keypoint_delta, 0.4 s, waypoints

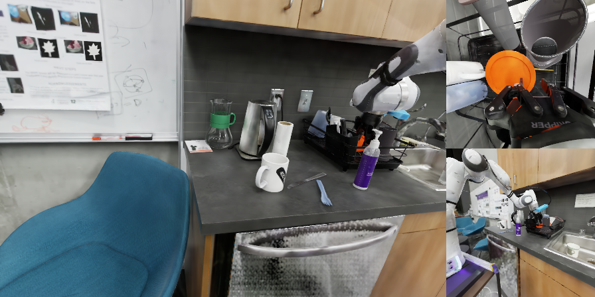R 616 307 935, 14 94 31, 12 30 -95, 52. Camera 410, 3 38 93, 100 -8 0

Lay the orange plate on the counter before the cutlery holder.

R502523510499501501496501501
